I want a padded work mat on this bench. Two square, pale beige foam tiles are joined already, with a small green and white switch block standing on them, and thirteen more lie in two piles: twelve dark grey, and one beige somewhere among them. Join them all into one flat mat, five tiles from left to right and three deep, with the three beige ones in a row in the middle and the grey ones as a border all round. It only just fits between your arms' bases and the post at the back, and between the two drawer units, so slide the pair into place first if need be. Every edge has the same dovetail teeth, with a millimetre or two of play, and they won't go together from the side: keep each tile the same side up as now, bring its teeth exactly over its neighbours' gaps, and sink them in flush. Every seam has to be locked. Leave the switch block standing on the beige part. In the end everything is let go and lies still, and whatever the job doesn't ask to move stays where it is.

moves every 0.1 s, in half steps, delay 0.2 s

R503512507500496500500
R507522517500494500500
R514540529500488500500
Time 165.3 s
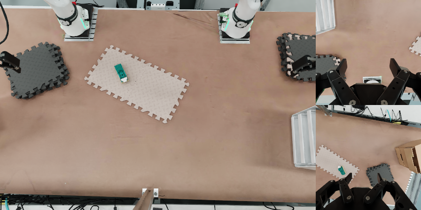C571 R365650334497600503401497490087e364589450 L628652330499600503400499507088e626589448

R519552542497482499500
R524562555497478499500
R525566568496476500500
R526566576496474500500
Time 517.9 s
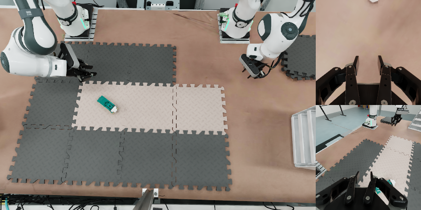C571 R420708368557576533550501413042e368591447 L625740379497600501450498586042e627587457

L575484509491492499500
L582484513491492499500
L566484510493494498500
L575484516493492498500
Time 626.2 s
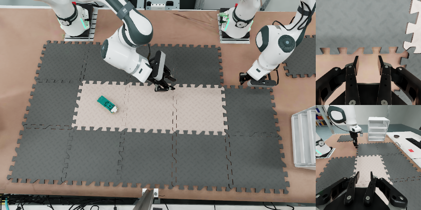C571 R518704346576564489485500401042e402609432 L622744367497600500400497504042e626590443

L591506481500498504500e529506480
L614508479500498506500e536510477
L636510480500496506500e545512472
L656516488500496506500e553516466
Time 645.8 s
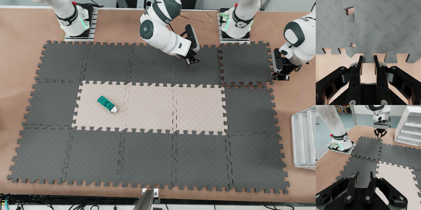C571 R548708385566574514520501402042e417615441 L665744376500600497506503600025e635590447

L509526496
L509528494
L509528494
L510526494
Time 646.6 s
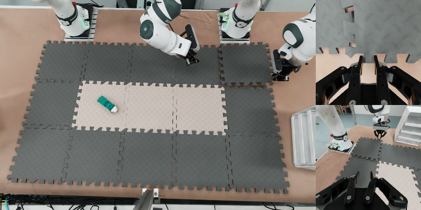C571 R548708385566574514520501402042e417615441 L666747376500600497505503600025e637591444

L511526489498496501490
L509524490
L507524491
L505524491498500501490
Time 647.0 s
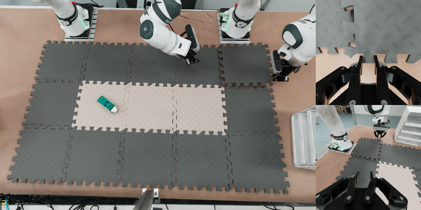C571 R548708385566574514520501402042e417615441 L667748376500600496504504600025e638591443

L502522495
L501522497499502503490
L499522498
L499522498498504501490
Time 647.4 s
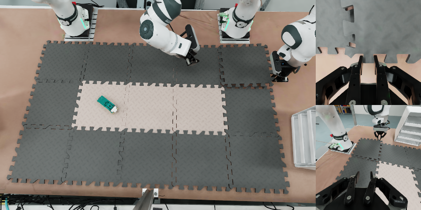C571 R548708385566574514520501402042e417615441 L667749376500600495503505600025e638592442

L497522499
L496522500498506501490
L494524502498508501490
L493524503498508501490
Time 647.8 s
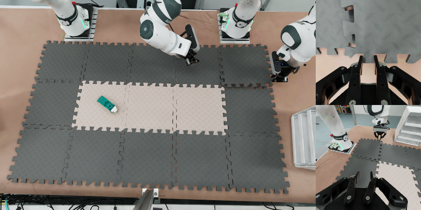C571 R548708385566574514520501402042e417615441 L667750376500600495503505600025e639592441

L493524503498508501490
L496522501498506501490
L500520500
L504520499499502498490
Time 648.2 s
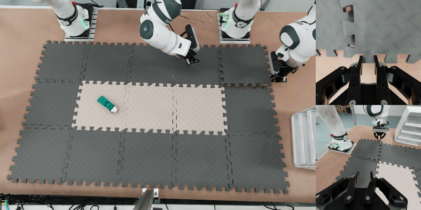C571 R548708385566574514520501402042e417615441 L666751376500600494505506600025e639592441

L506518498
L506518498
L504518499
L501518497
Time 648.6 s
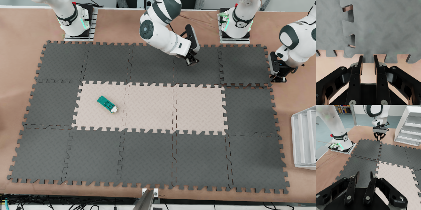C571 R548708385566574514520501402042e417615441 L666751376501600494505506600025e639592440

L501516497
L501516497
L501516497
L501512497
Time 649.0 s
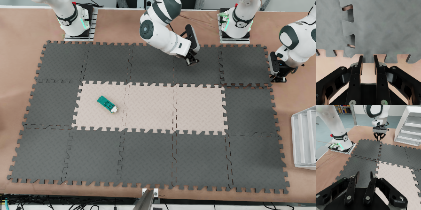C571 R548708385566574514520500402042e417615441 L667752376501600494505506600025e640593440

L501508497
L500502496
L502498495
L502496495
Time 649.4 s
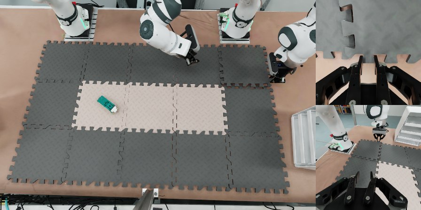C571 R548708385566574514520500402042e417615441 L666754376501600494505506600025e641594438

L503496497
L502496499
hold
hold
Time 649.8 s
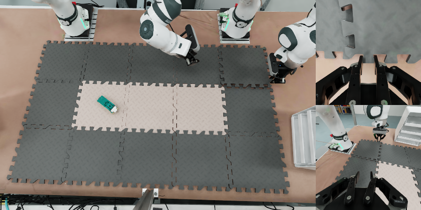C571 R548708385566574514520500402042e417615441 L667754375501600494505506600025e641594438

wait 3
L503500503
L507504502504498500490
L510506503
L511510500506498500490
L510512498506498500490
L508516499506496500490
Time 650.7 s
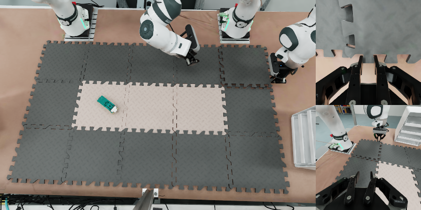C571 R548708385566574514520500402042e417615441 L668754375502600494505506600025e641594437

L504518499506496500490
L502518499
L499514498
L499512498
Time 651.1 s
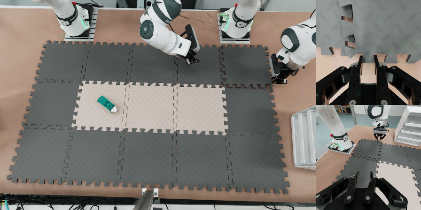C571 R548708385566574514520500402042e417615441 L669755375502600496505503600025e642594436

L499508498503498501514
L499506498503498501510
L499506498503498501510
L500506500501498502505
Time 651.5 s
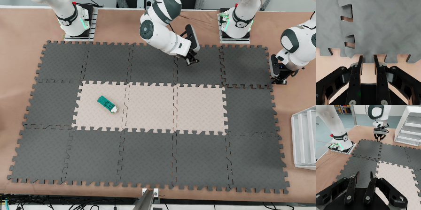C571 R548708385566574514520500402042e417615441 L669756375502600497505503600028e642595435

L498506501
L498504501
hold
hold
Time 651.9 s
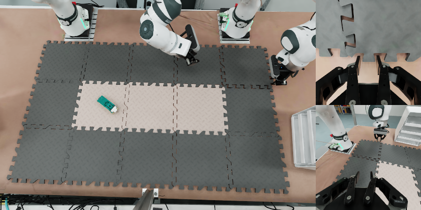C571 R548708385566574514520500402042e417615441 L670756375502600498505502600036e643595435

hold
hold
hold
hold
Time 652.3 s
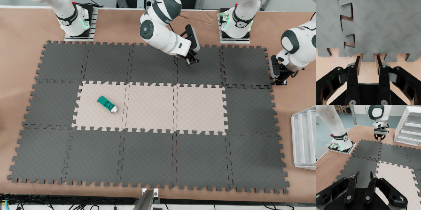C571 R548708385566574514520500402042e417615441 L670757375501600498504502600036e643596434

L502506499
L506516500
L506516500
L506514500
L501510497
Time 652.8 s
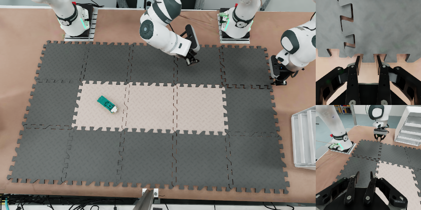C571 R548708385566574514520500402042e417615441 L670757375501600498504502600036e643596434

L497506497
L494504496
L490502496
L486502497
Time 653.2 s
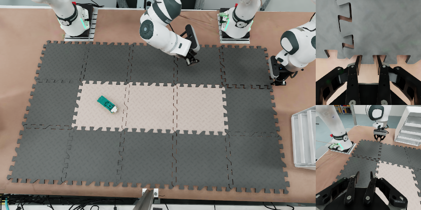C571 R548708385566574514520500402042e417615441 L669758376501600499504501600036e644596433

L484502498
L482502498
L480502499
L479502502
L477502503
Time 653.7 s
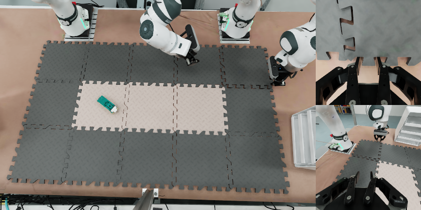C571 R548708385566574514520500402042e417615441 L668758375501600499504501600036e644596433

L478502504
L479502506
L481502507
L484502508
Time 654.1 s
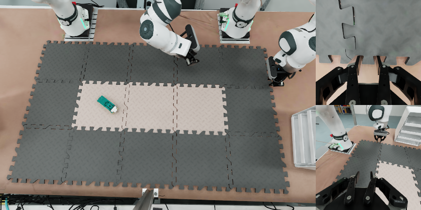C571 R548708385566574514520500402042e417615441 L666758375501600499504501600036e643596433

L488500509499500498504
L493496509
L495478509499500498506
L495458509
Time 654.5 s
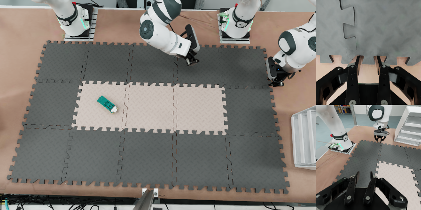C571 R548708385566574514520500402042e417615441 L666758374501600498503502600038e643596433

L495426509
L494394511
L494404513
L495424515
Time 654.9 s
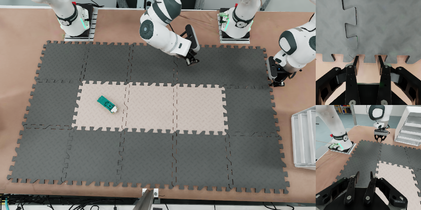C571 R548708385566574514520500402042e417615441 L666756374501600498503501600042e641595435

L495456519
L492480524
L492492523
L493492520
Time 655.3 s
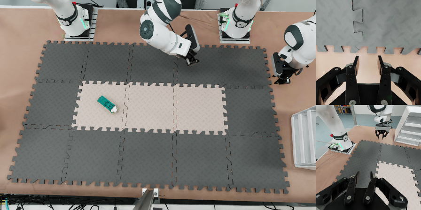C571 R548708385566574514520500402042e417615441 L666746373502600498503502600042e637591443

L495490515
L497488508
L500488504
L501492502
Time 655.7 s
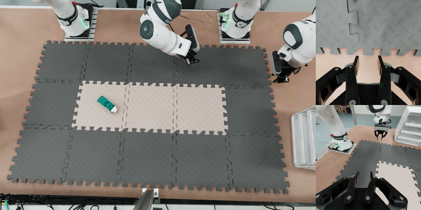C571 R548708385566574514520500402042e417615441 L665746375501600498503502600042e636591444

L500496500
hold
hold
L499504498
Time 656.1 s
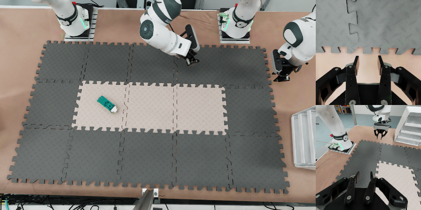C571 R548708385566574514520500402042e417615441 L665744376502600498504502600042e635590446

L499504498
L499504498
L499504498
L499504498
L499504498
L499504498
R500500500500500500540 L499480498500500500540
R500500500500500500540 L499458498500500500540
R500500500500500500540 L503428490500500500540
R500500500500500500531 L507404484499500498533
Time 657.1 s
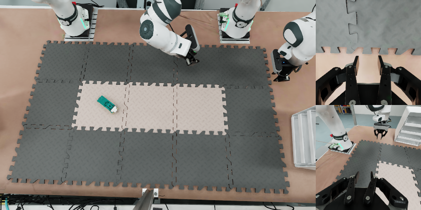C571 R548708385566574514520500402050e417615441 L665744376501600498503502600049e634590447

R500500500500500500520 L511390474497502499520
R500500500500500500507 L513388469497502497508
R500500500 L518394463
L518402458
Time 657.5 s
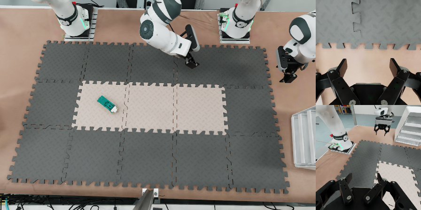C571 R548708385566574514520500402087e417615441 L666734374501600499503501600088e630588454

L515432466
L515440466
L513448469
L513448469
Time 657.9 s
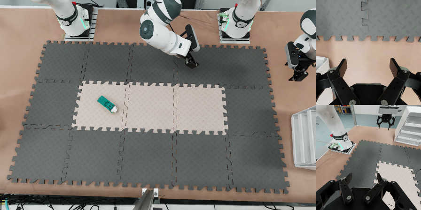C571 R548708385566574514520500402087e417615441 L668721369502600498504502600088e627587460

L511456474
L510458477
L510464481
L509466484
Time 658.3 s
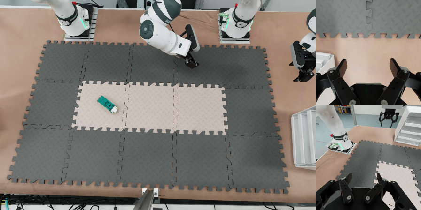C571 R548708385566574514520500402087e417615441 L669715366502600498504502600088e627587460

L509468486
L509470486
L509470486
L510470487
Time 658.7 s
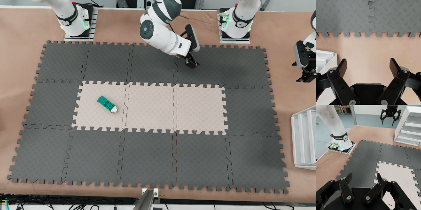C571 R548708385566574514520500402087e417615441 L670712364502600498504502600088e627587460

L508472488
L507478491
L507482495
L506486498
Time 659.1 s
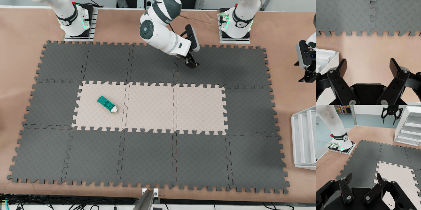C571 R548708385566574514520500402087e417615441 L671710362502600498504502600088e627587461

L506488498
L506488498
L506488498
L506488498
L506492498
L504496500
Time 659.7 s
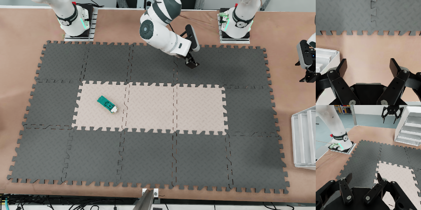C571 R548708385566574514520500402087e417615441 L671708362502600498504502600088e626587461

L504500500
L503502503
L503502503
L503502501
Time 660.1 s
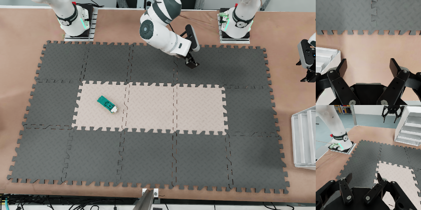C571 R548708385566574514520500402087e417615441 L671707361502600498504502600088e626587461

hold
hold
hold
hold
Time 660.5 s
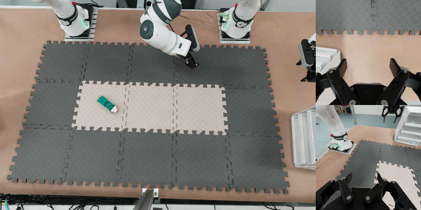C571 R548708385566574514520500402087e417615441 L671707362502600498504502600088e626587461

hold
hold
hold
hold
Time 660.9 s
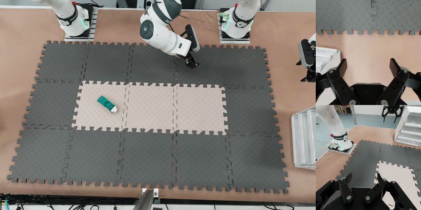C571 R548708385566574514520500402087e417615441 L671707362502600498504502600088e626587461

hold
hold
hold
hold
